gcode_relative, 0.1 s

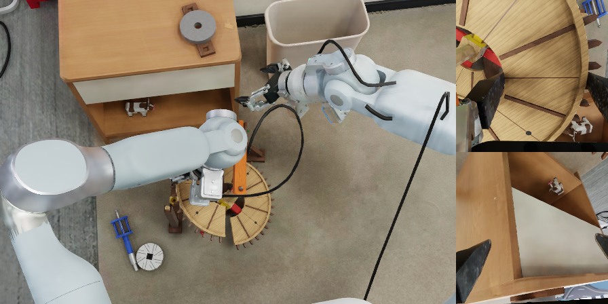R 611 -75 403, 45 54 -71, -68 73 12, 100. L 445 89 266, 6 24 -97, 19 95 24, 74. Camera 97 64 1443, 33 -6 -94, -18 -98 0

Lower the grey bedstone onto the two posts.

T1 G91 G1 X16.9 Y9.0 Z18.0 A-0.5 B-0.8 C2.2 S100.5
T2 G91 G1 X1.4 Y-2.7 Z-15.6 A-0.2 B-0.1 C-0.3 S32.4
